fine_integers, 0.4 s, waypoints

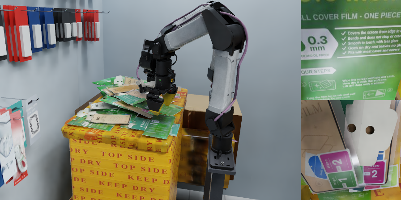R 268 -125 77, 12 12 -98, -42 -89 -16, 87. L 223 89 76, 3 0 -100, -28 -96 0, 90. Camera 76 1036 513, 18 -90 -39, -98 -20 0
26825,-12459,7716,-29150,6668,-1366,8681,22319,8864,7607,31091,-4468,404,8969

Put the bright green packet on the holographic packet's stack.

29159,-9006,7326,-29747,2835,-2377,8754,20767,11186,3935,30569,-2579,245,8628
